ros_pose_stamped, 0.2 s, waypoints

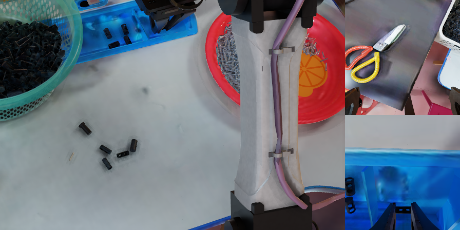R 356 -468 0, 2 -1 -100, -38 -93 0, 15. L 270 271 312, 47 0 -88, 1 -100 1, 90. Camera -16 97 765, 27 -49 -83, -74 -66 15
right_pose: {position: {x: 0.3560, y: -0.4677, z: 0.0005}, orientation: {x: 0.981, y: -0.192, z: 0.008, w: 0.002}}
right_gripper: {position: 0.0146}
left_pose: {position: {x: 0.2701, y: 0.2714, z: 0.3116}, orientation: {x: 0.970, y: 0.006, z: 0.245, w: 0.003}}
left_gripper: {position: 0.0896}

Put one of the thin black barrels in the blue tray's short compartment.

right_pose: {position: {x: 0.3545, y: -0.4667, z: -0.0024}, orientation: {x: 0.981, y: -0.192, z: 0.008, w: 0.001}}
right_gripper: {position: 0.0106}
left_pose: {position: {x: 0.2700, y: 0.2713, z: 0.3117}, orientation: {x: 0.970, y: 0.006, z: 0.245, w: 0.003}}
